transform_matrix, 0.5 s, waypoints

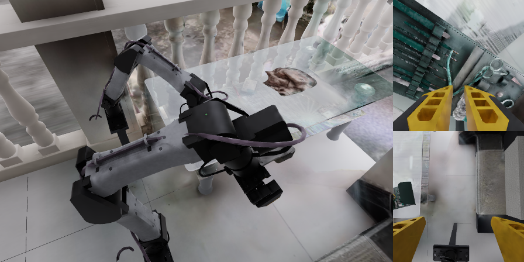R 276 -354 307, 49 1 -87, 2 -100 0, 94. L 314 37 28, 14 9 -99, 73 -69 4, 15. Camera 39 -555 791, 26 59 -76, 92 -40 0
right matrix: 0.872 0.016 0.490 0.276 0.013 -1.000 0.010 -0.354 0.490 -0.002 -0.872 0.307; gripper: 0.094
left matrix: 0.673 0.725 0.144 0.314 0.721 -0.687 0.091 0.037 0.165 0.043 -0.985 0.028; gripper: 0.015

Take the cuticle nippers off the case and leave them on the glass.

left matrix: 0.678 0.726 0.117 0.305 0.716 -0.688 0.118 0.045 0.167 0.004 -0.986 0.017; gripper: 0.014
